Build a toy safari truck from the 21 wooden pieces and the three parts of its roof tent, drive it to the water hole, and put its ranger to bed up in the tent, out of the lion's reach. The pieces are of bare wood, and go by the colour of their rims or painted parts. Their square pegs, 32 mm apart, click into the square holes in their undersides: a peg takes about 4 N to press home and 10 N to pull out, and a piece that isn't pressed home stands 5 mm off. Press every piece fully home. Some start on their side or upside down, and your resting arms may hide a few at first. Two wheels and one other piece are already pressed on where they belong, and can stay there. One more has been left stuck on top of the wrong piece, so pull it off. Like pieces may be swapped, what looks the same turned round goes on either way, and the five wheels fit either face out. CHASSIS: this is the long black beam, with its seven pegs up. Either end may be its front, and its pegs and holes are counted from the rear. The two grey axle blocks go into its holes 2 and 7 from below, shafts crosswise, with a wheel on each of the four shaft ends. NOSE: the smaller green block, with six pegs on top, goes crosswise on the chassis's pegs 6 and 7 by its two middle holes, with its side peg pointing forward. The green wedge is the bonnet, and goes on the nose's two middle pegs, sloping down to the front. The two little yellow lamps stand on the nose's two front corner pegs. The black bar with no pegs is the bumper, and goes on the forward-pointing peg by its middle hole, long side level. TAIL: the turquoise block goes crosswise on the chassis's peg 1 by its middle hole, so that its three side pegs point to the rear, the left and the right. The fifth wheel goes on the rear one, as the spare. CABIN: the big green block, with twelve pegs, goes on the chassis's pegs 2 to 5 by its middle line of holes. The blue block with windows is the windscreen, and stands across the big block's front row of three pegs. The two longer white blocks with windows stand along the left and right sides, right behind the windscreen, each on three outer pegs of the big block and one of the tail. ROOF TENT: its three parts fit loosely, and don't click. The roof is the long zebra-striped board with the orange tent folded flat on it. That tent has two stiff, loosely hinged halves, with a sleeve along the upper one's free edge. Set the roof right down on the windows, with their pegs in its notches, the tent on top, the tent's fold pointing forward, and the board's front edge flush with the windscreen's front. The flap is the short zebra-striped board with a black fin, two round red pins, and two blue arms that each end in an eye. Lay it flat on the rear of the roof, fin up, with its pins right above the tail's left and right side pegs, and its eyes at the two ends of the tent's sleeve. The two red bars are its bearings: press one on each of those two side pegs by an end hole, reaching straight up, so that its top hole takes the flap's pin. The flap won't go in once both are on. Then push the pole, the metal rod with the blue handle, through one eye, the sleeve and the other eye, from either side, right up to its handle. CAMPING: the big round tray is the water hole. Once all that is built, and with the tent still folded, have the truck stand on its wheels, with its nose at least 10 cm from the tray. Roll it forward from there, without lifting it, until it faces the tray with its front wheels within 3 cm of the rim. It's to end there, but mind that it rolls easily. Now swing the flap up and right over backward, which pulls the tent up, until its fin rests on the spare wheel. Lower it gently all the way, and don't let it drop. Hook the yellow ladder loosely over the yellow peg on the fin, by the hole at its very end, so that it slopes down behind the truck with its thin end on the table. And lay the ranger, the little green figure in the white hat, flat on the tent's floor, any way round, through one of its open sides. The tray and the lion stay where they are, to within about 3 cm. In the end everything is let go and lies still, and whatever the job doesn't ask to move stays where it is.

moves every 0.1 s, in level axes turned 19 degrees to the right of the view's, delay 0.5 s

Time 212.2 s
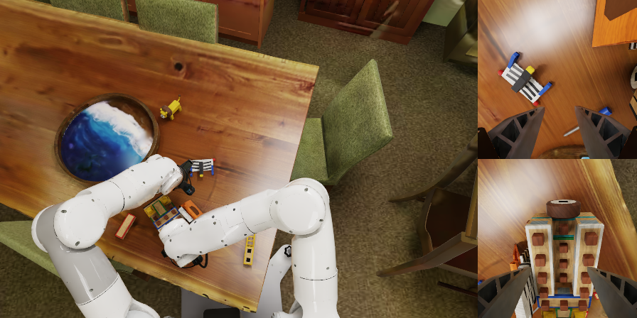C546 R522697422481597514442500418059e598587442 L496709473495595530467527410032e488584396

R498499498
R498499498
R498499498
hold
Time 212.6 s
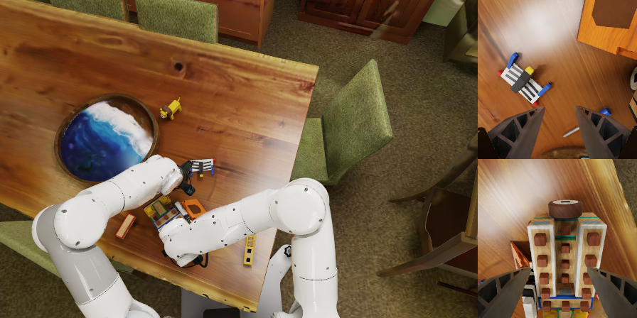C546 R521698422480597515443501418059e598587442 L497710475494595531458526413032e488584396

hold
hold
hold
R500492500 L491498498
R500484500 L481496496
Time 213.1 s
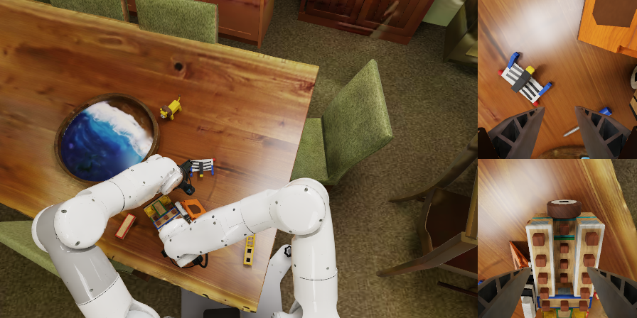C546 R521697422480597515443501418059e598586442 L497709475494595531458526413032e487584395

R500478505494507502500 L459492492
R500475509487515505500 L444488489
R497483523479525506523 L436486489
R497495530472531506523 L438487488
R498505539470534503512 L453490491
R498510540469533501500 L468494495
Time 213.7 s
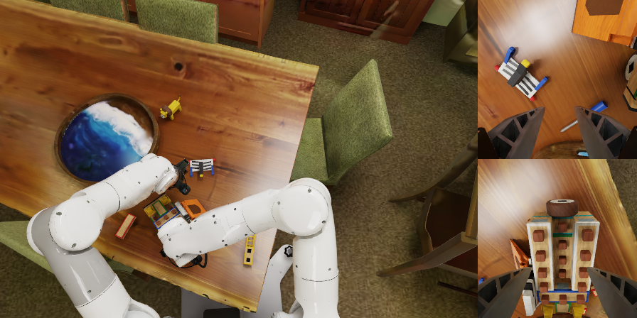C546 R521692421480597512440497420059e602587444 L489708473495595530456525414032e485583392

R496515541468532498500 L487497499
R496518542467532496500e500535510 L494499500
R495520540467530493500e487538507
R495523539467529490500
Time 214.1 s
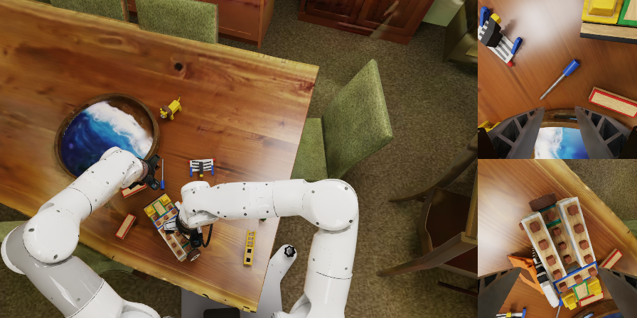C546 R520688431472595485415468458081e615594451 L465703468494595531457525413032e479583384

R492525530467526488500
R492526524468523487500
R489521510479516491500
R490517501489510495500
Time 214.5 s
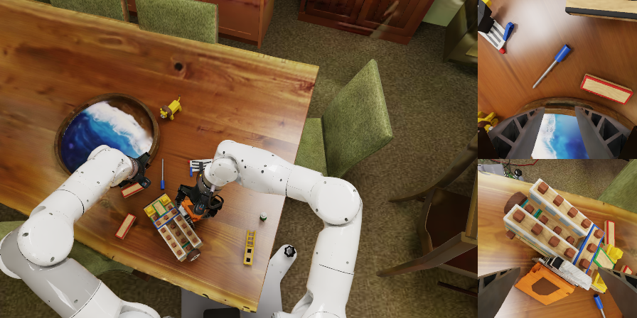C546 R518694445463582455407468517081e615610455 L462702468494595531458525413032e478583382

R492511493495504498500
R494510491
R497505495
R501503497
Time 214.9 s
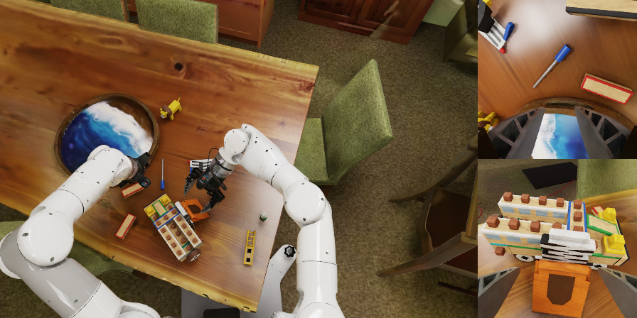C546 R514704453459564436415498553081e604628454 L462702468494595531458526413032e478583382

R502502500
R502502500
R502502500
R502502500
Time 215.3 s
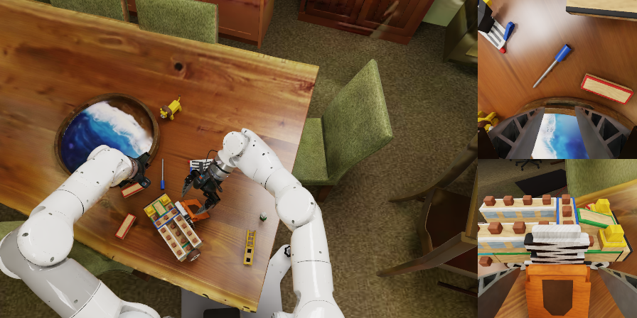C546 R511707450457562434417502556081e601633453 L462702468494595531458526413032e478583382

hold
hold
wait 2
R498504496498500503500
R495507492496501505500
